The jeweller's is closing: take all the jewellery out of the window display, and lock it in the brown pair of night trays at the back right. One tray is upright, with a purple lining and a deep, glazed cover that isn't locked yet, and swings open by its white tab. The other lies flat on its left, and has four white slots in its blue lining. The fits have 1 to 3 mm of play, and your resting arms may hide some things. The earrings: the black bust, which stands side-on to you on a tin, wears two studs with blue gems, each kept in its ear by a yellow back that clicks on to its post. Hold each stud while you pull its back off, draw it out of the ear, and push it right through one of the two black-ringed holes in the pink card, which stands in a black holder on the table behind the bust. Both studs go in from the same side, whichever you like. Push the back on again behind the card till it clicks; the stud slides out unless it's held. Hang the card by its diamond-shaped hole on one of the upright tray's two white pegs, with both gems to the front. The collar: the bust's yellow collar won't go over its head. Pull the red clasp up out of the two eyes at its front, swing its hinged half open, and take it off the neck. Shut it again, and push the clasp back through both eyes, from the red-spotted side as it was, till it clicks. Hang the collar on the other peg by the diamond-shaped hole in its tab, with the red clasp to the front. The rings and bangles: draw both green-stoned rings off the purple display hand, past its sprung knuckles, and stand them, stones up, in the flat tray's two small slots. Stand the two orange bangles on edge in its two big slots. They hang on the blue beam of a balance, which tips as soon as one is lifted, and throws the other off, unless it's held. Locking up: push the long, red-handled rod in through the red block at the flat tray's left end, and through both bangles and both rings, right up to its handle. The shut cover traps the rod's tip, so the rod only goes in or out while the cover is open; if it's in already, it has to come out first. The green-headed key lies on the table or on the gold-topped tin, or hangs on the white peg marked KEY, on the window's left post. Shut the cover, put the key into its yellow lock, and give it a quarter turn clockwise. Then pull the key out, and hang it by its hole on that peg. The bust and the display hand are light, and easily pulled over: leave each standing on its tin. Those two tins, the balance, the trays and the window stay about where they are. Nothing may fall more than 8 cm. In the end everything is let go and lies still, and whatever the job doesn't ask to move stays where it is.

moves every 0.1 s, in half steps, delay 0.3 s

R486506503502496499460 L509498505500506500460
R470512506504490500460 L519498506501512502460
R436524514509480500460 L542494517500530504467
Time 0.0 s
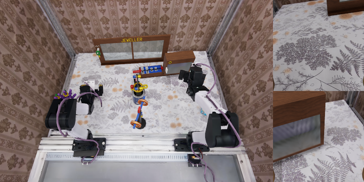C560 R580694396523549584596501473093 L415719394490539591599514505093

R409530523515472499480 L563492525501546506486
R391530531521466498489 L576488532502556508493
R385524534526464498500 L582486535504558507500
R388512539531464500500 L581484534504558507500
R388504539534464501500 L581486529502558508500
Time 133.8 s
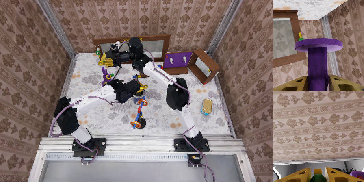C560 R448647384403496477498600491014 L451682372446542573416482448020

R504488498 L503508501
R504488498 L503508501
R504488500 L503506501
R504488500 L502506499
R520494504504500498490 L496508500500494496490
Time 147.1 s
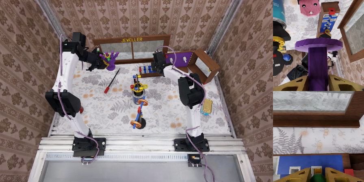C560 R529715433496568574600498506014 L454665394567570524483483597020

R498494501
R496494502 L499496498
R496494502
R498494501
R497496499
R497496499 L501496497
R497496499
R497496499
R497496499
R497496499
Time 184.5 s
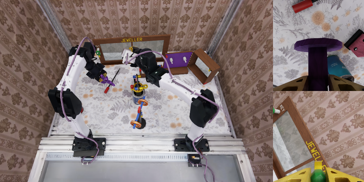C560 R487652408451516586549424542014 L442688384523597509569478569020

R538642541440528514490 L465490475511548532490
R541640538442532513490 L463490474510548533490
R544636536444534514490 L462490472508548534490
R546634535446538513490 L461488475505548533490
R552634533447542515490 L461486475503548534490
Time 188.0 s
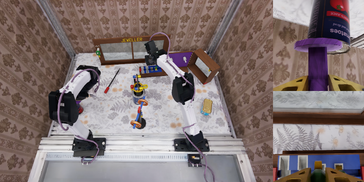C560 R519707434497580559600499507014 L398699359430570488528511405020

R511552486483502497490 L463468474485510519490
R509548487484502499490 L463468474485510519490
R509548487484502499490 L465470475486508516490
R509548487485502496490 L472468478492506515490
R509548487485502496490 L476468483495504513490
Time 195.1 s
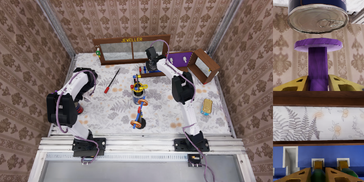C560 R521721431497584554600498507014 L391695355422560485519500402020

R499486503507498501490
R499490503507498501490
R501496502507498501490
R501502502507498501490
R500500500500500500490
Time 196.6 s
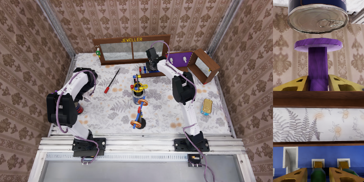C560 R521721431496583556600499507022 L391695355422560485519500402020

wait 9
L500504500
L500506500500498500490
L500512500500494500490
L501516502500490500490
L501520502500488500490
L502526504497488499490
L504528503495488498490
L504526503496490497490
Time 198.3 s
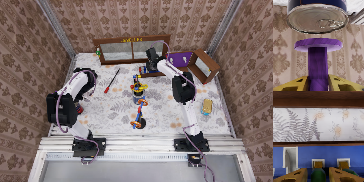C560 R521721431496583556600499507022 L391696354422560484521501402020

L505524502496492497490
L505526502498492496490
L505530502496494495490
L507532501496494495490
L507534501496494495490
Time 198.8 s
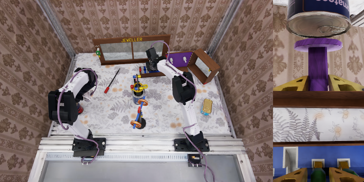C560 R521721431496583556600499507022 L390698355421559481525502403020

L507536505497494495490
L507534505497494495490
L508532507499494494490
L508530507501494493490
L508528507501496493490
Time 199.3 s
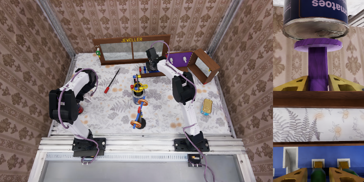C560 R521721431496583556600499507022 L390699354421558479526500404020

L508528507500496496490
L507526505500496496490
L508526507499496494490
L508524507499496494490
L508524507499496494490
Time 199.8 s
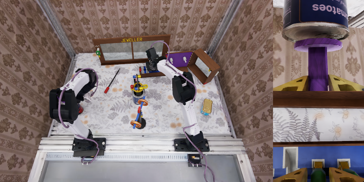C560 R521721431496583556600499507022 L390700354422558478527500404020

L508524507499496494490
L508524507499496494490
L508524507499496494490
L508520507
L500500500500500500490
hold
L500498500
hold
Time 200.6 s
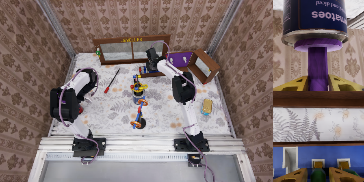C560 R521721431496583556600499507022 L390701354422558477528499404020

R499490498 L500498500500500500536
R498480496 L500498500500500500536
R498468492 L500498500500500500527
R497458490
R497450488
R496442491
R495438494
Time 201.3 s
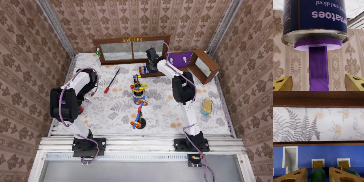C560 R521721431497583556600499507022 L390701354422558477528499404054

R495434494
R495432494
R496430493505500502500
R495428494506500504500
R495432494508500503500
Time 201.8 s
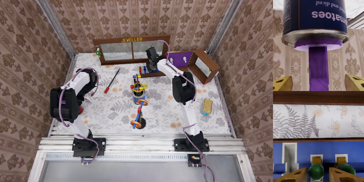C560 R521720430497584554600498507022 L390701354422558477528499404054

R496434495508500503500
R494434496508500503500
R494432496508500503500
R494432496508500503500
R493432499509500505500
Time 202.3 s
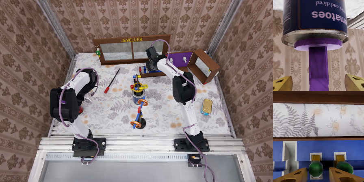C560 R521719429498585553600498507022 L390701354422558477528499404054

R493434499509500505500
R494434496509500505500
R495434498509500505500
R492434497509500505500
R492434497509500505500
R495434498509500505500
R495434498509500505500
R494434496509500505500
R492434497509500505500
R492434497509500505500
R494434496509500505500
R495434498509500505500
R492434497509500505500
R492434497509500505500
R492434497509500505500
R492434497509500505500
R495434498509500505500
R493438499509500505500
R493450499508500503500
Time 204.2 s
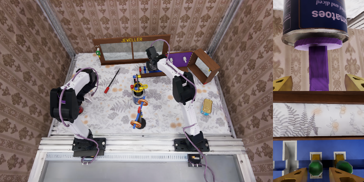C560 R521719429498585552600498507022 L390701354422558477528499404054

R495470498
R496484495
R496484495
R494484496
R494484496
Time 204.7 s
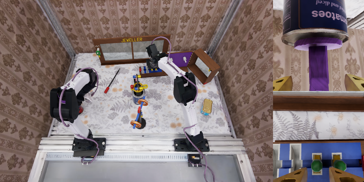C560 R521713430497583555600499507022 L390701354422558477528499404054

R494484496 L505500502501502497500
R494484496 L513500505502504495500
R496484495 L524502508505506487500
R496484497 L533502513506508481500
R497484499 L546500516508510476500
R500484500 L553500516510512475500
R501484502 L545500514509510478500
R501484502 L540502509508508480500
R501484502 L536502509507506483500
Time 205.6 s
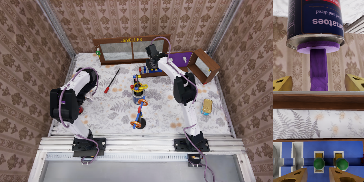C560 R521713429497584555600499508022 L395701356427565480526499403054

R501486502 L537500511507506483500
R501486502 L535500512506506486500
R501486502 L531498509506504486500
R501486502 L525500506504504489500
R501486502 L524498504504504489500
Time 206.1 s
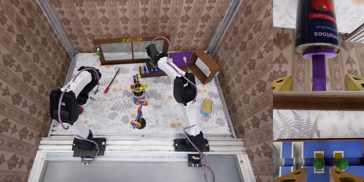C560 R521713429497584555600499508022 L400702357432571483524499403054

R501488502 L526498503504506489500
R500490500 L526498503504506489500
R500494500 L521498503503504492500
L515498504504504494500
L513496503502504495500
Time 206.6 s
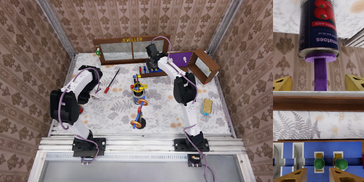C560 R520711429496583555600499508022 L403702358435574484523499403054

L512498501502504495500
L512498501502504495500
L512498501502504495500
L512498501503504496500
L510498502503504496500
L510498502503504496500
L510498502503504496500
L510498502503504496500
L510498502503504496500
L509498500
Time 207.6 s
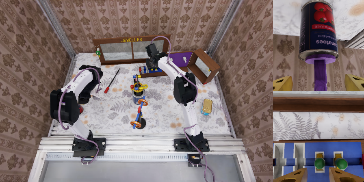C560 R520711429496583556600499507022 L404702358436575484523499403054

L507498501
hold
hold
hold
R499486494500500500512 L511500504501500493480
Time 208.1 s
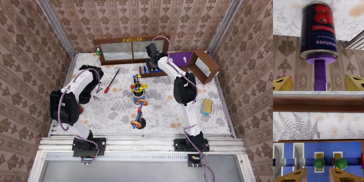C560 R520711429497583556600499507022 L405701358437576486522500402054

R496472487503498501512 L519500506503498487480
R489436468504498500506 L543498515508496471489
R483408452 L562498518509494460500
R478398433505500502500 L578494522509494451500
R476400425507500501500 L584490521509494446500
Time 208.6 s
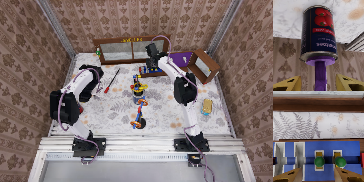C560 R520708428496583556600499508033 L407701358440578486522500403035

R478418415504500500500 L585488518507496445500
R481440411503502496500 L583490515503498447500
R482466404499502494500 L586486516503500447500
R480478401499504494500 L588484517505500446500
R479480399499504494500 L594480519506502444500
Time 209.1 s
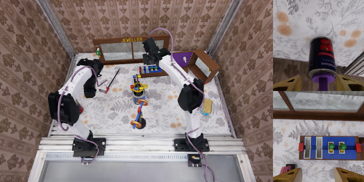C560 R513682416491576565599502510033 L420698364465593492526502403035

R477474400502504495500 L596476519505502442500
R477474398505506496500 L597468521507504441500
R477480395506506495500 L597462521507504441500
R480494401505506493500 L596458519507508441500
R484504408505508491500 L596454519507508441500
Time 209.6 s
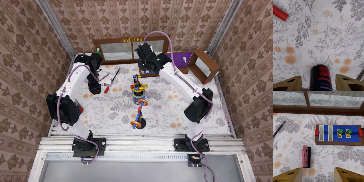C560 R504667392488571570599503513033 L436692368498600498525499403035

R483530410505510491500 L596448518507510441500
R481556407506510490500 L598442519508512438500
R486568427505510491500 L594440519507512441500
R493560454505510493500 L591440518508514443500
R500538491505512497500 L593434517507514441500
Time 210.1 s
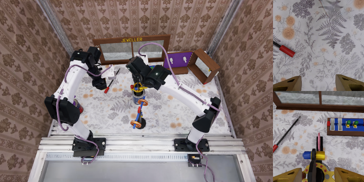C560 R497661372486566574599504515033 L449683370527596503521497402035

R504526507506510499500 L595428516508516438500
R501518511504508500500 L594420514509518437500
R500518509504506498500 L592414515511520437500
R497520508 L577428516508518445500
R497522508 L562442518508516454500
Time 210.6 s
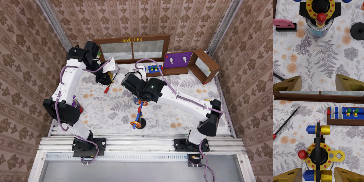C560 R496668363489565575599501513033 L463670370555584505513497401035

R497522508 L545468524506510468500
R496522506 L536482527506508477500
R496522506 L528490531506506481500
R496522506 L525494532506504486500
R496524506 L522494531506504486500
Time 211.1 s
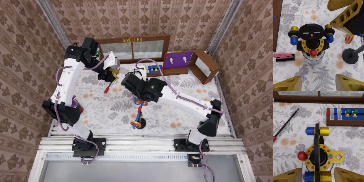C560 R496667363490565576599502512033 L471659367572569502505497400035

R496522506 L522496531507504488500
R496522506 L522496531507504488500
R496520506 L520496532507504488500
R495520504 L520496532507504488500
R497520504 L521496530507504488500
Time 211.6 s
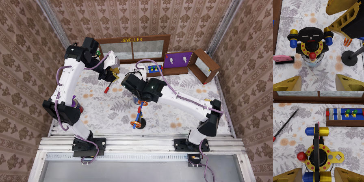C560 R497668363490564576599502511033 L472658367573568501505496400035

R497520504 L521496530507504488500
R497520504 L521496530507504488500
R497522504 L521496530507502488500
R497522504 L521496530507504488500
R497518504 L521496530507504488500
R495514504 L521496530507504488500
R495514504 L521496530507502488500
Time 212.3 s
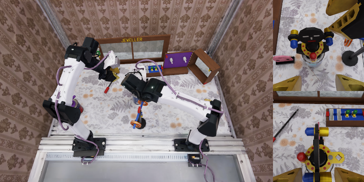C560 R497668363491564576599501511033 L472658367573568501504497400035

R495514504 L521496530507502488500
R495514504 L518498527506502490500
R495514504 L514500524505502491500
R495514504 L514500524505502491500
R497514504 L514500524505502491500
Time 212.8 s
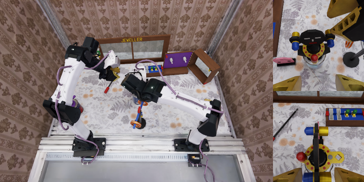C560 R497668363491564576599501511033 L473658368574567501504498400035

R497514504 L513500522505502491500
R497514504 L513500522505502491500
R496512502 L513500522505502491500
R496512502 L513500522505502493500
R499512503 L511500523505502493500
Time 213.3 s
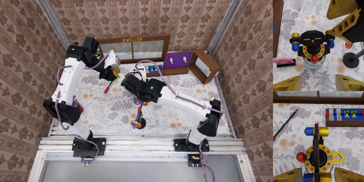C560 R496668363491564576599501511033 L473658368575566501503497400035

R498512501 L511500523505502493500
R496512502 L511500523505502493500
R496512502 L511500523505500493500
R498512501 L511498523505500493500
R496512502 L511498522505500493500
R496512502 L509498518504500494500
R496512502 L508500516504500494500
R496512502 L508500516502500495500
R496512502 L508500516502500495500
R496512502 L508500516
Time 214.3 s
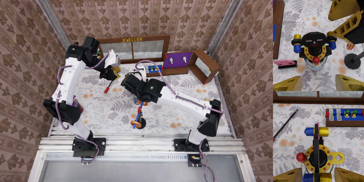C560 R496669364491564576599501511033 L473658369575566501503498400035

R498510501 L508500516
R498506501 L507498514504500494500
L507498514504500494500
L507498514504500494500
L507498514
R502504508 L507498514
R503506514 L506500513
R503508521 L505502511
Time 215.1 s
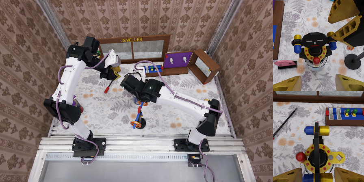C560 R496670364492564576599500511033 L474658370576565501503498400035

R500510522 L504502509
R501510524 L504502509
R499512521 L504504509
R498512519 L504504507
R498512519 L504504507
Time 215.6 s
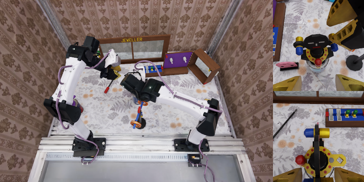C560 R496671366492564577600501510033 L474657370576564502503500400035

R496510515 L504504507
R496508511 L504504507
R496506506496494500500 L504504507
R497504504496496500500 L504504507
R499506503496496500500 L504504507
